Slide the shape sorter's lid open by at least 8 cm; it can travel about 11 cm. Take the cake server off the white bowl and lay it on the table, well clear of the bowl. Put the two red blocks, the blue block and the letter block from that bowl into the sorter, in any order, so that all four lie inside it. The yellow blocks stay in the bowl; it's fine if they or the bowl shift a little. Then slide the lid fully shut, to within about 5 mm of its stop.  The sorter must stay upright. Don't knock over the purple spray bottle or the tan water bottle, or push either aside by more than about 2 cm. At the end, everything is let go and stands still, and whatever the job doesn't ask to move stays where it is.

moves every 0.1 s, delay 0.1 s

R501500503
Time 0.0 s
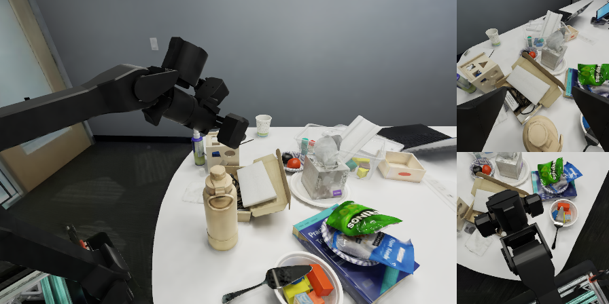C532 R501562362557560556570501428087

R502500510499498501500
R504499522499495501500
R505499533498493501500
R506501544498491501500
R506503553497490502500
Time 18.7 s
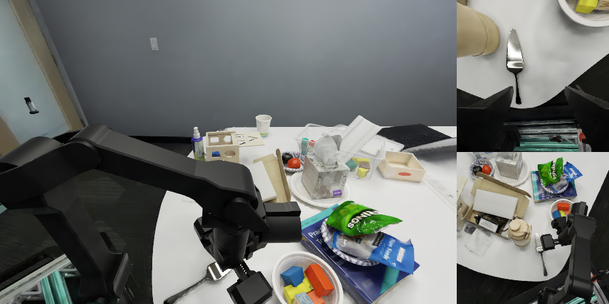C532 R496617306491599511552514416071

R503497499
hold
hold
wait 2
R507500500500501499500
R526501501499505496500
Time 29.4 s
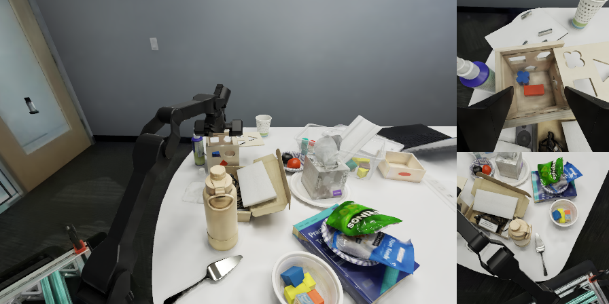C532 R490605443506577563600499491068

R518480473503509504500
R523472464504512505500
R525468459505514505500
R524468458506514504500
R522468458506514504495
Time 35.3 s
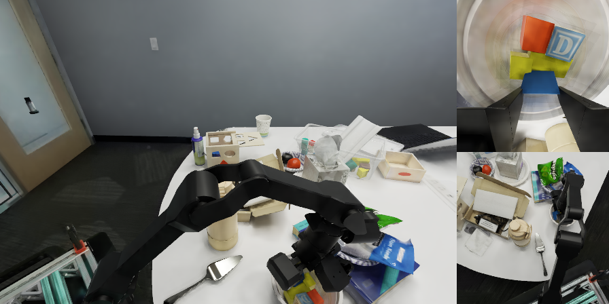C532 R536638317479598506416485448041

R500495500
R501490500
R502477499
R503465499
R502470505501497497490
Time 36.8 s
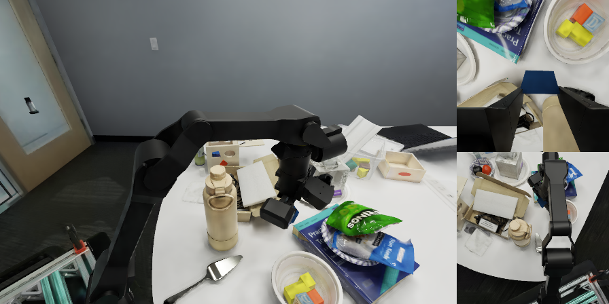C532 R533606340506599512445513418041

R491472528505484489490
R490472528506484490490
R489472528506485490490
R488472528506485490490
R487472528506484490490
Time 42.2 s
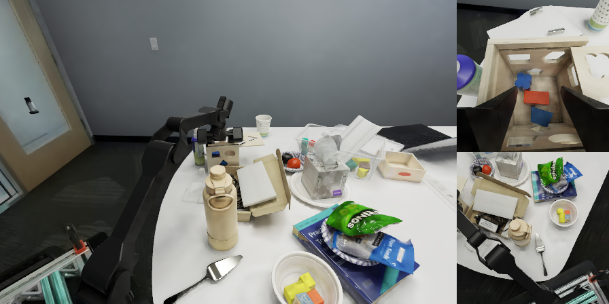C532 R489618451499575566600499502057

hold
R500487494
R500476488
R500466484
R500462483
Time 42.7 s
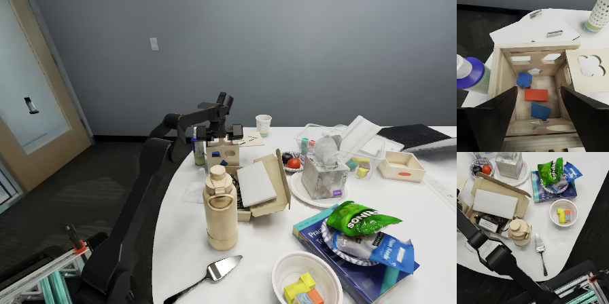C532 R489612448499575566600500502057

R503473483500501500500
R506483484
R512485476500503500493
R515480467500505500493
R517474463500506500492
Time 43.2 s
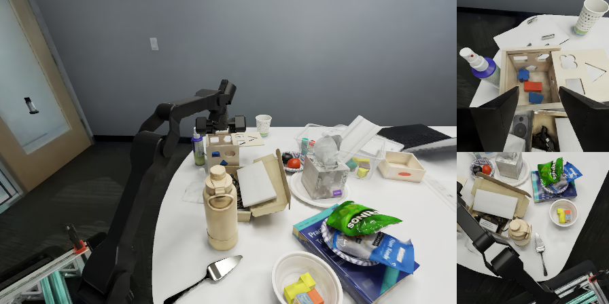C532 R492599438501575566600500499050

R516475463500506500500
R512481471500504500494
R507487480500503500500
R502494491
R501498497
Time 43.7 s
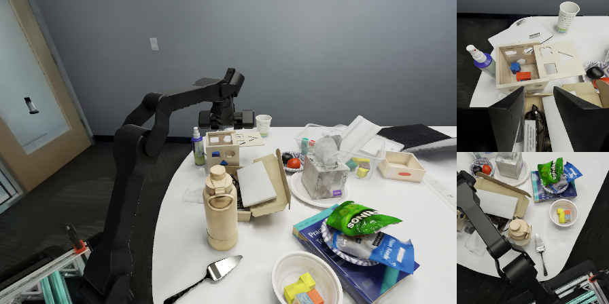C532 R498589424506575566600499491040

hold
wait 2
R506503496499501501500
R522511482496506501500
R545521462492514502500
R562531441488521504500
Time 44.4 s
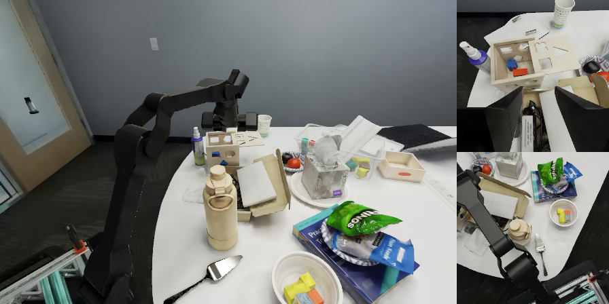C532 R504591420509577563599501486042

R572537420485526506500
R572541402484529508500
R564543386483531509500
R552543375482532511500
R535540371483532512500
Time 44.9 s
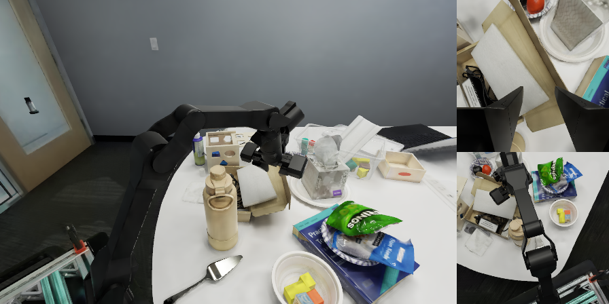C532 R536610373521592533581502442042

R518535374484530513500
R503531382486528514500
R492525398489525513500
R485520417491521511500
R484514440494515509500
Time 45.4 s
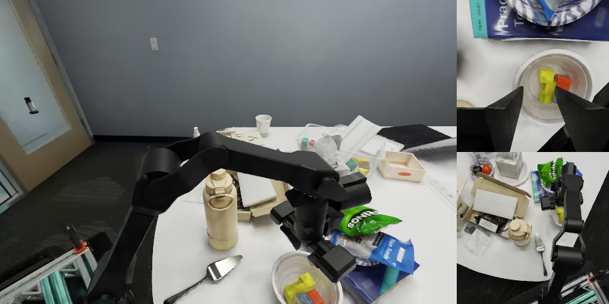C532 R541625315508600501545498411042

R489507465496509506500
R495502487499503502500
R499500498
hold
hold
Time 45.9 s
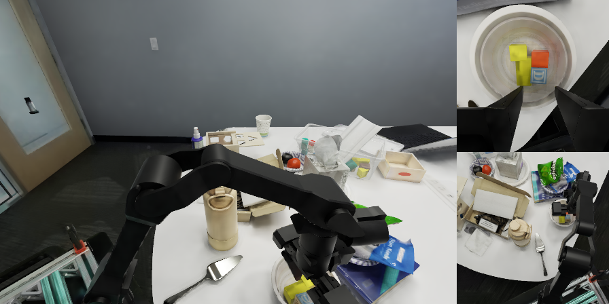C532 R537628303501600496535496406042

hold
R501506500499500500500
R503512500498500499500
R503516501497499499500
R501511500
R501511499
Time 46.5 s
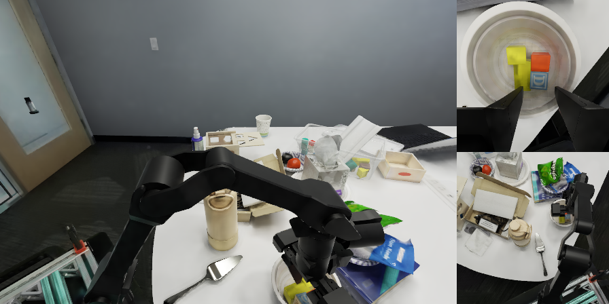C532 R538632303502600494536493407042

R501513498
R501516499
R500510500
R500507500
R500507499
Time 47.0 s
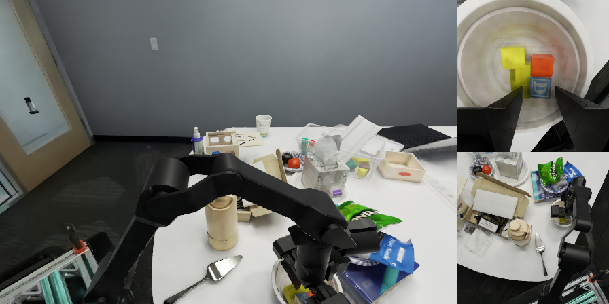C532 R538637303502600493536493407042

R500506499
R500504500
R500501501500500500460
R500501500500500501460
R500501500500500500474
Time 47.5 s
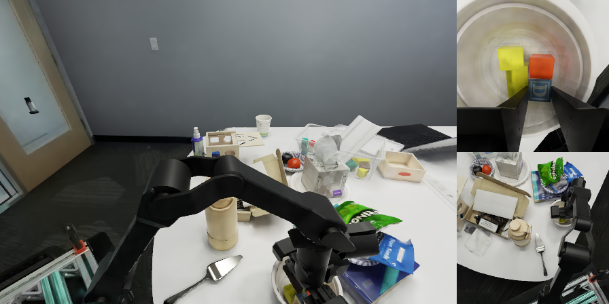C532 R538639303502600493536493407026

R500501500500500500476
R499501500500500500476
R500500500500500500476
R500495500
R500490500
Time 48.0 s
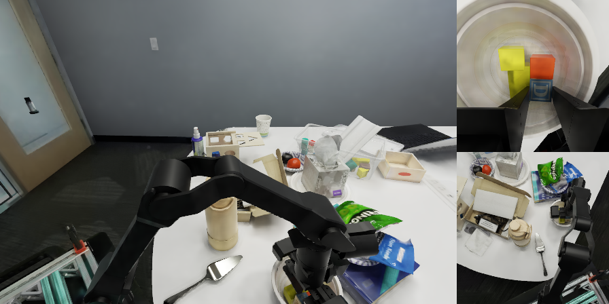C532 R538639303502600493536493407025

R499476501
R499464501
R501468510502498497490
R502480517503495495490
R503479531505491492490
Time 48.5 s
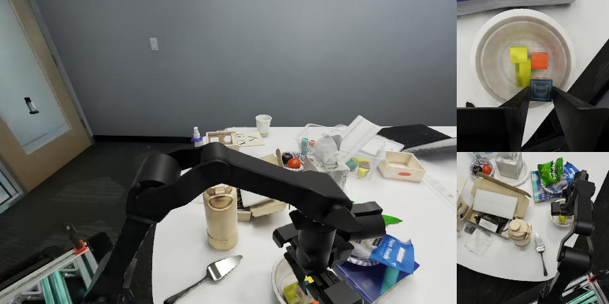C532 R538627305504600494537493407025

R503472542507488490490
R501468547508486489490
R499469547509486490490
R497469547509486490490
R495469548509487490490
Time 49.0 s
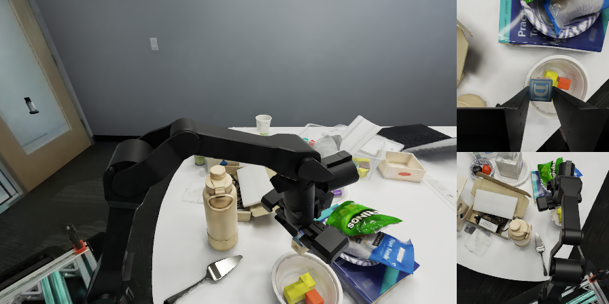C532 R539614326519598509555497417025

R493468547510487490490
R490469547510487491490
R491475536508489493490
R494482527506492495490
R498491512503496498490
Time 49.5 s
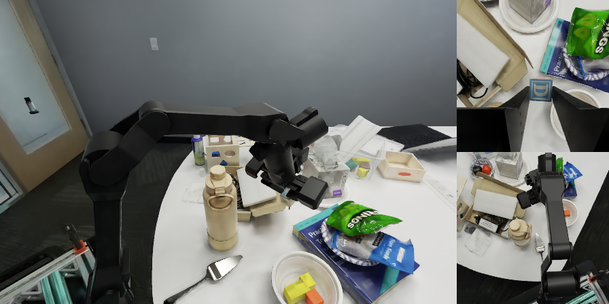C532 R535600347529591529571500430025

R499497504
hold
hold
hold
R500499507501499499490
R500498529502494498490
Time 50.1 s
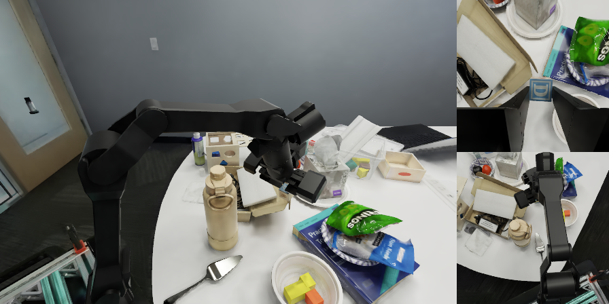C532 R535598349530590531573500431025

R497497559503487497490
R490497587505481496490
R477498606507477496490
R460500617508474496490
R443502621508473497490
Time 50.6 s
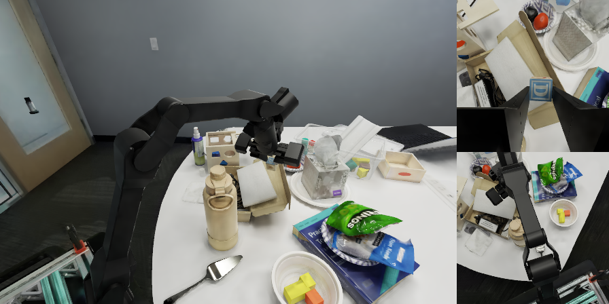C532 R529598387523586546589500455025

R428503615508473497490
R420504601508475498490
R421505582507478499490
R435506558505484500490
R458502534504490500490
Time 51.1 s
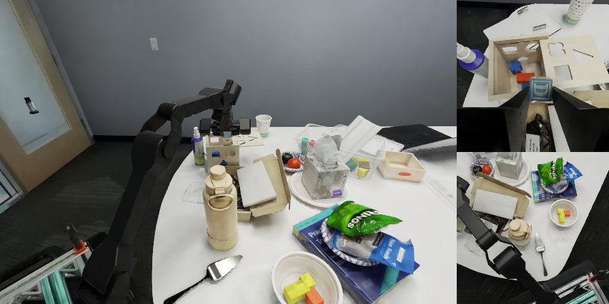C532 R493602437503579562600500496025

R483501513502496500490
R498500503
hold
hold
hold
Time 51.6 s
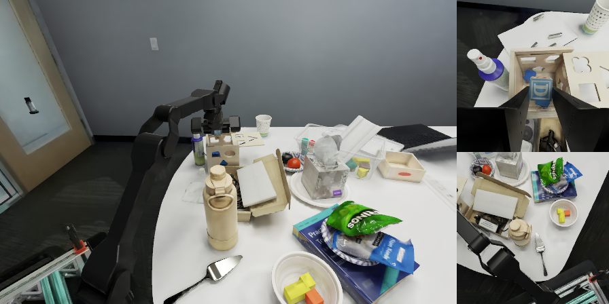C532 R486603443499577563600500502025

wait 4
R500505502
R501509505
R500514506501500500490
R500515506
R500514506
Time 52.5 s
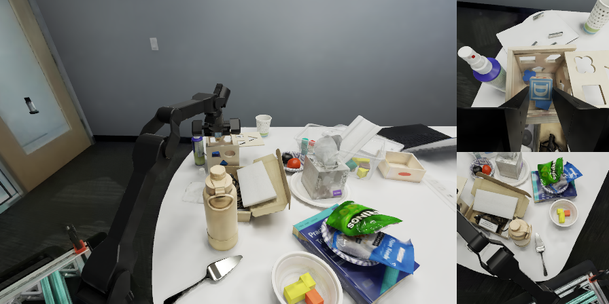C532 R486606445499577564600499502025

R500513505
R500514506
R500515506
R500515506
R500513505
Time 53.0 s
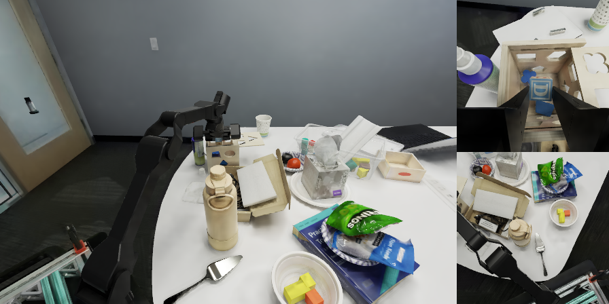C532 R486613448499577564600499502025

R500512504
R500510503499500500490
R499505502499500500514
R499501501499500500514
R500500500500500500513
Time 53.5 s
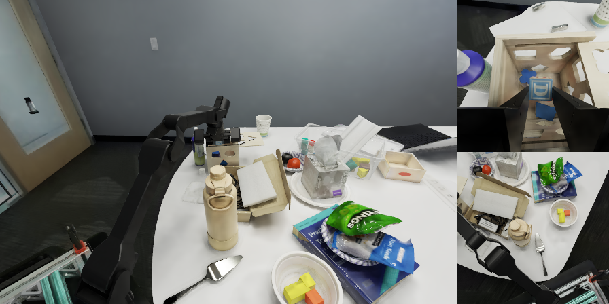C532 R486618449499577564600499502032

hold
hold
hold
hold
R499486495
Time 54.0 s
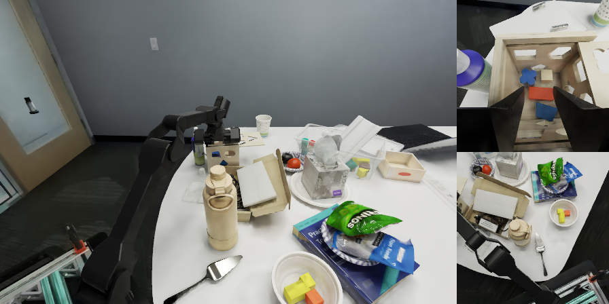C532 R486618449499577564600499502037

R499472489501500500500
R499462484
R500460482502500500500
R507471481503503501500
R512481482503506502500
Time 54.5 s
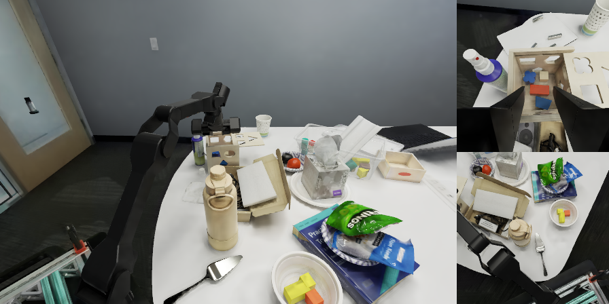C532 R486602443500576566600499501037

R521482474504510503500
R526475465505513504500
R530472460506515505500
R529471459506515505500
R526471459506515504505
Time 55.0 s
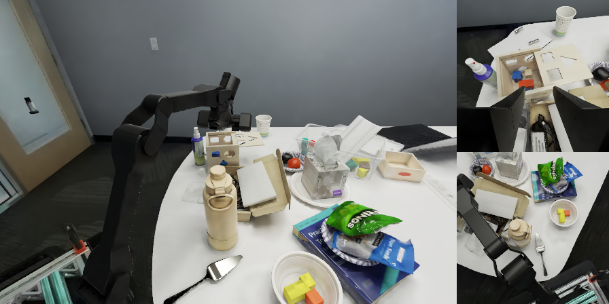C532 R498590428509570571598506481037

R524470458507515504505
R522470457507515504500
R520471456507516504500
R515477466506512503500
R511483475504509502500
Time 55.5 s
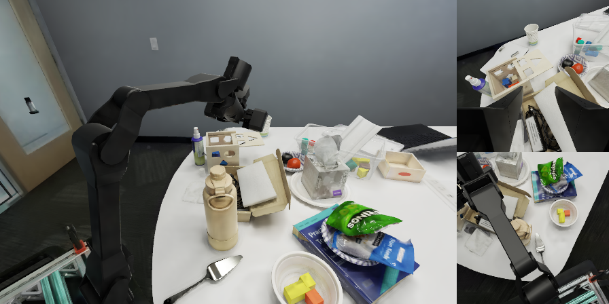C532 R509574407524562574589516458042

R505493487502505501500
R501499496
hold
hold
hold
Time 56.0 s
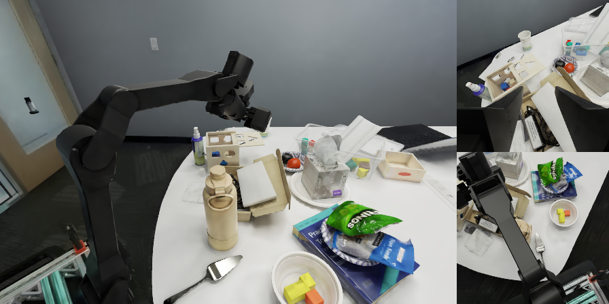C532 R511571403528560575586518453042

hold
R503503498499501501500
R512509491498506505500
R524518482497513510500
R534527472497520515500
R541534463496525518500
R545539452496531521500
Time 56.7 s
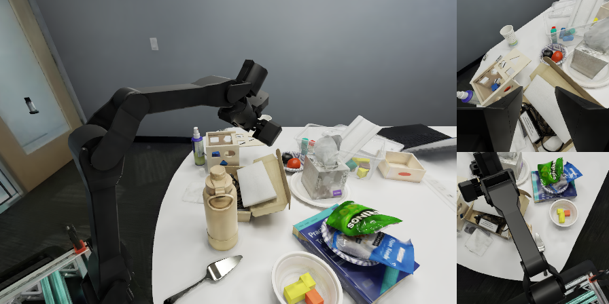C532 R521579394533568566571528436042

R546544442496536524500
R545547432497539525500
R540549426497542525500
R534549421497544524500
R526547418497545524500
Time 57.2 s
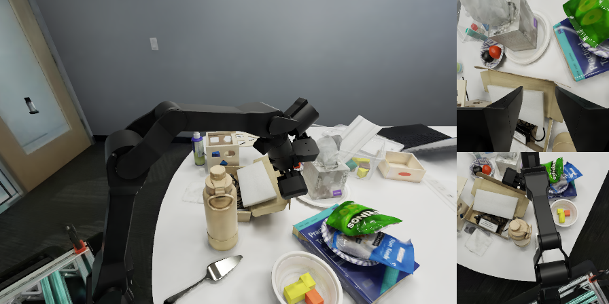C532 R542602361535586537502539408042

R518544417498545522500
R510541419498544520500
R503537425498541518500
R496532433498537517500
R493526442498532514500
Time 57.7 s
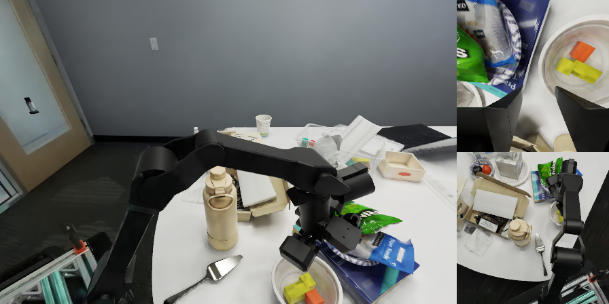C532 R548623322519598511427521435042

R493520454498526511500
R493515467498519508500
R495509482499512505500
R498503493499505502500
hold
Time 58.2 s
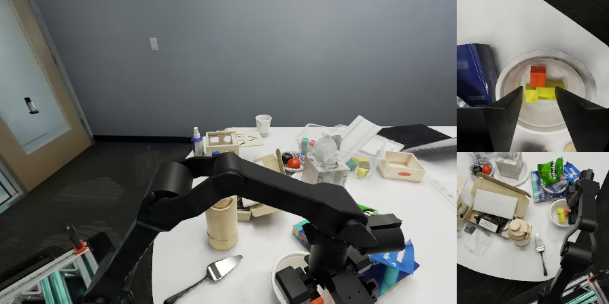C532 R545631304506600503407507464042

hold
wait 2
R501506500
R501512500
R501515501
R501514500500500501500
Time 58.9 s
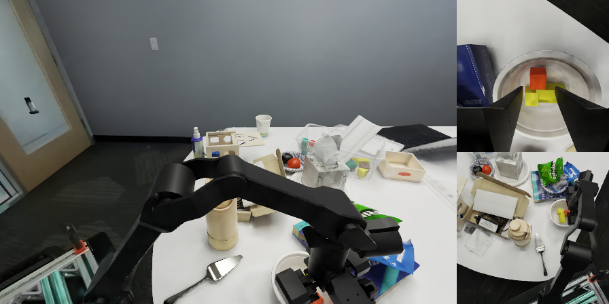C532 R545633304506600503407507465042

R501514500
R501515500
R501515501
R500509501
R500506501
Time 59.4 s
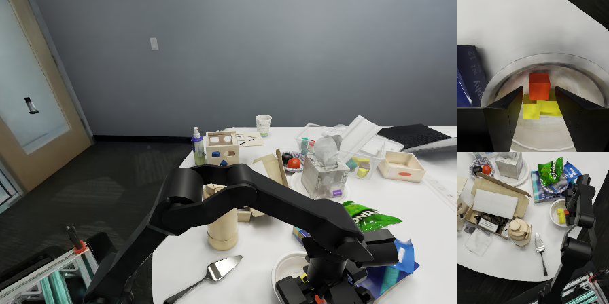C532 R545640304505600503407506465042

R500507500
R500506500
R499504500
R500501501500500500460
R500500500500500500460
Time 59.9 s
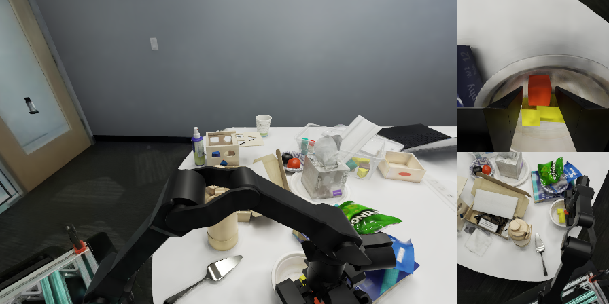C532 R545643304505600503407506465035

R501499501500500500473
R500500500500500500478
R500501500500500500478
R500500500500500500478
R499495500
R499489500
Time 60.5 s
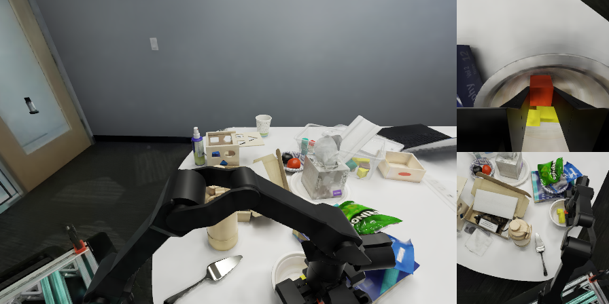C532 R545643304505600503407506464023

R499476500
R499465500
R499467509500496498490
R498478518500492498490
R496476531500486497490
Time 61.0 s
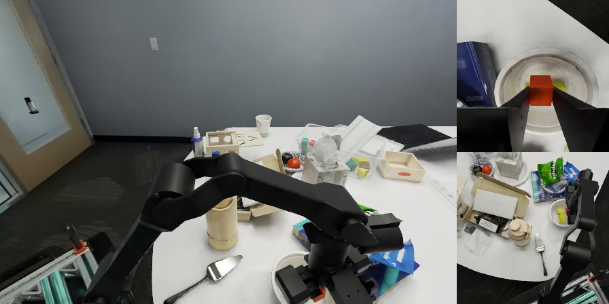C532 R545630306506600503408506462023

R494469540500482496490
R492465544500481495490
R490466544501481496490
R488465543501481496490
R488465543501480496490
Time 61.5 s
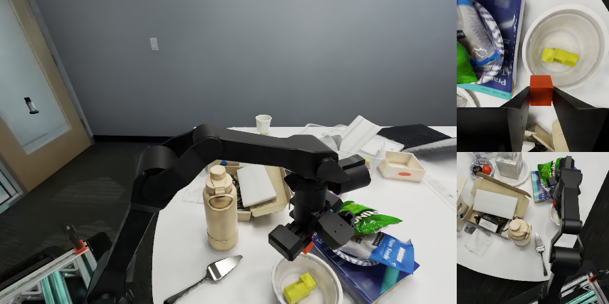C532 R541615326511599506424512436023

R485465542501480496490
R483466541501480496490
R481466540502480496490
R480465540502481496490
R478465539502481496490
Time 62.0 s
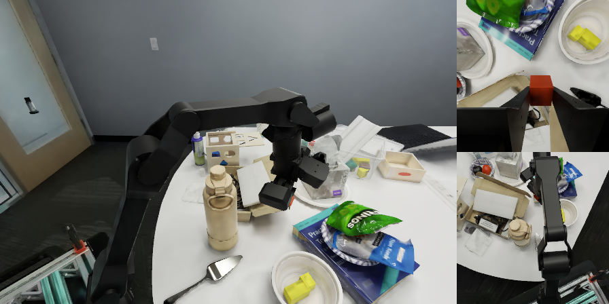C532 R534598347514598513451518415023

R477465538502481496490
R481472530502484497490
R486480522501488498490
R493491510500494499490
R498497503
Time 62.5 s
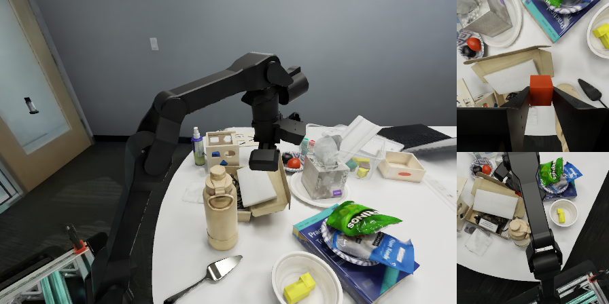C532 R525585362515597519476523405023

hold
hold
hold
hold
R500501504501498499490
R502503516502492497490
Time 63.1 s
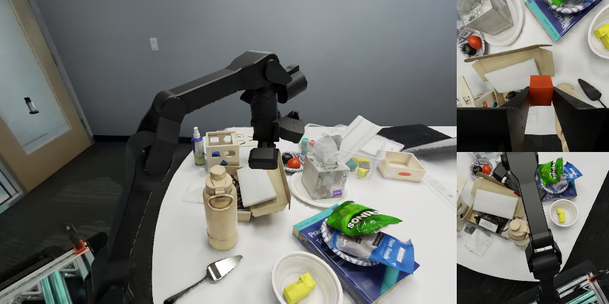C532 R525584363515597520477523405023

R503507533503484494490
R502510550504476490490
R499513563505469487490
R494515573506464485490
R487516581506461482490
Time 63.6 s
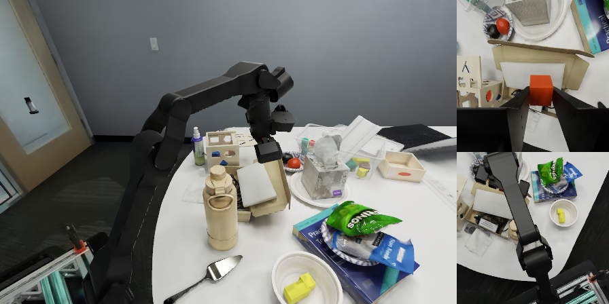C532 R525589384519593532517529406023

R479515586507460480490
R471514586508459479490
R463513583509459479490
R458513577509462478490
R454511570509465479490
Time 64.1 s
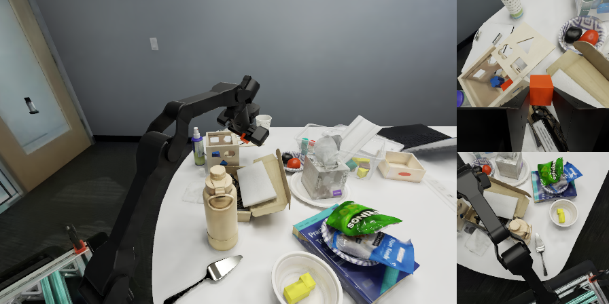C532 R514597422517582555577524441023

R454509559508470481490
R459508547507476484490
R469505533506482488490
R481502520504489493490
R493501507502496497490
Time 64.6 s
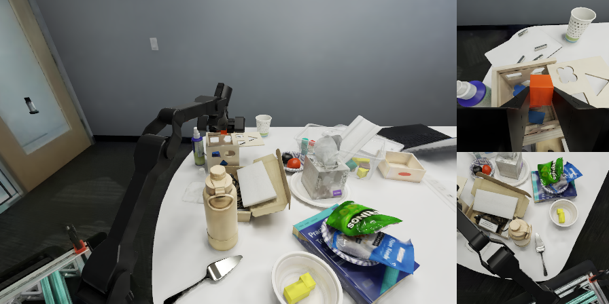C532 R492603450507569572599501489023

hold
hold
hold
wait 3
R498500496499494500490
R497501490499488500490
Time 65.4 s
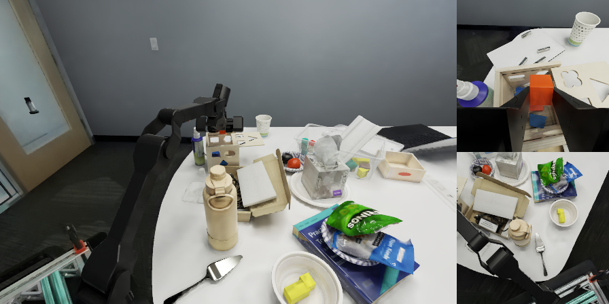C532 R491603451506568573600499492023

R498506495499490500490
R499512502499496500490
R499514506
R499515506
R501513505
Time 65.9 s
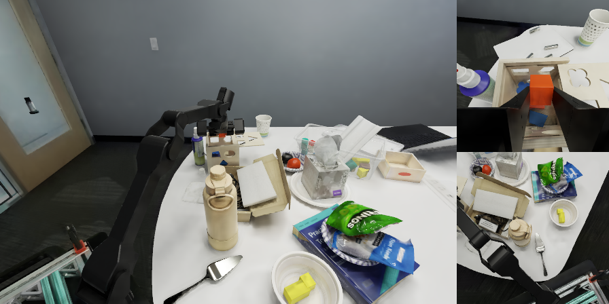C532 R490607451499569573600499502023

R501514505
R500514506499500500490
R500513507
R499514506
R500513505499500500490
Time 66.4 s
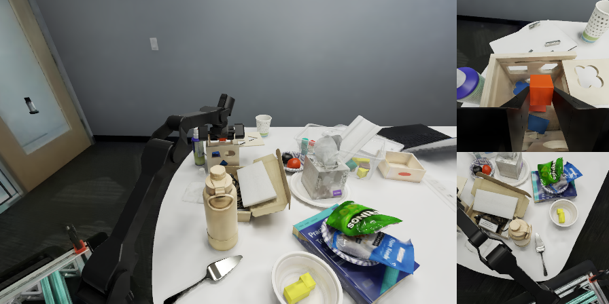C532 R490614453499569572600499502023

R500511505
R500508504
R499505502500500500516
R500502501500500500516
R500501500499500500515
